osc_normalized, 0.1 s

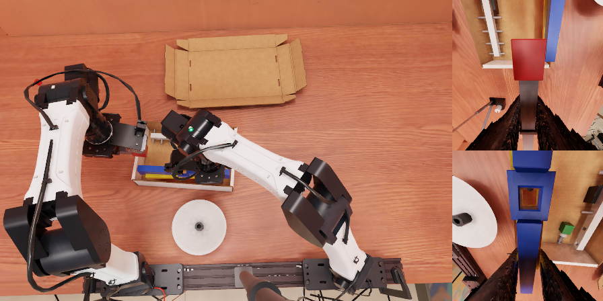R 253 66 93, -5 -3 -100, 100 -5 -4, 26. L 307 300 153, -2 -1 -100, -99 11 2, 20. Camera 38 30 885, 33 0 -95, -3 -100 -1

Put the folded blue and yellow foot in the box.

[0.000, 0.000, 0.000, 0.004, -0.003, 0.006, 1.00, 0.000, 0.000, 0.000, 0.000, 0.000, 0.000, 0.84]
